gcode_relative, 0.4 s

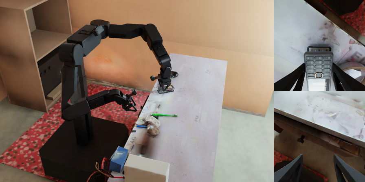R 377 -96 -12, 65 34 -68, 45 -89 -2, 58. L 510 128 34, -7 -5 -100, -59 81 0, 50. Camera 900 -1533 1167, -28 78 -56, 94 33 0

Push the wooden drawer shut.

T1 G91 G1 X5.2 Y-88.8 Z81.7 A-0.9 B1.3 C1.4 S59.9
T2 G91 G1 X-1.1 Y-0.5 Z-6.4 A0.0 B0.0 C0.0 S7.5
